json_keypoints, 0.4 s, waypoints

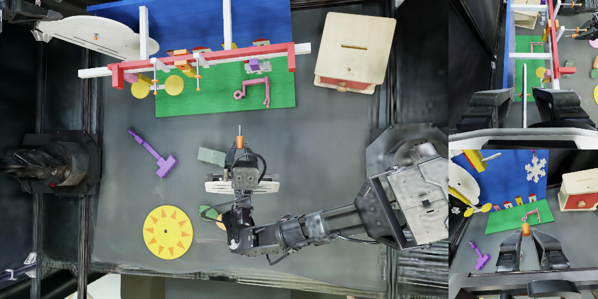R 43 -80 176, 89 10 -45, 0 -98 -22, 15. L 274 205 409, 0 -56 -83, -100 -4 3, 24. Camera 1 -209 875, 5 23 -97, 1 -97 -23
{"right": {"points": [-63.2, -92.7, 229.4, 43.3, -63.3, 179.5, 43.5, -97.0, 171.9]}, "left": {"points": [274.0, 271.2, 508.8, 251.8, 203.7, 409.6, 295.8, 205.4, 408.4]}}

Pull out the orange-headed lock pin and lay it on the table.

{"right": {"points": [-89.4, -130.3, 139.0, 13.3, -122.9, 76.5, 13.6, -142.9, 77.8]}, "left": {"points": [273.9, 271.3, 508.9, 251.6, 203.9, 409.7, 295.6, 205.5, 408.5]}}
